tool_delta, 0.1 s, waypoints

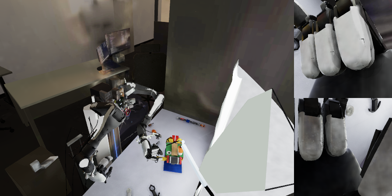R -225 901 686, 77 19 61, 4 -97 25, 54, tips 32 114 77, 35 35 82, 22 77 10, 38 76 -3, 52 74 -17. L 95 925 763, 63 74 -23, -16 -16 -97, 28, tips 33 -96 74, 33 -41 76, 21 -71 12, 35 -70 -1, 51 -70 -13. Camera 1092, 0 53 85, 100 0 0

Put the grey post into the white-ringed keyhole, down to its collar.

R500500500500500500506t500499500i500501500m500500500 L502502486500500500505t500502500i500500500r500500500
